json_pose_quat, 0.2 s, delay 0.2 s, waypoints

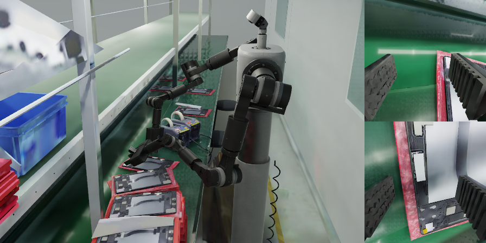R 563 -95 50, 8 26 -96, 28 92 28, 59. L 644 118 95, 77 -29 -57, -15 -95 28, 50. Camera 125 1767 930, 13 -93 -34, -99 -14 0
{"right": {"position": [0.563, -0.095, 0.050], "rotation": [0.018, 0.147, 0.979, 0.138], "gripper": 0.059}, "left": {"position": [0.644, 0.118, 0.095], "rotation": [0.160, 0.885, -0.005, 0.437], "gripper": 0.050}}

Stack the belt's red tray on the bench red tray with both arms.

{"right": {"position": [0.564, -0.095, 0.050], "rotation": [0.018, 0.148, 0.979, 0.138], "gripper": 0.060}, "left": {"position": [0.642, 0.118, 0.094], "rotation": [0.161, 0.898, -0.009, 0.410], "gripper": 0.060}}
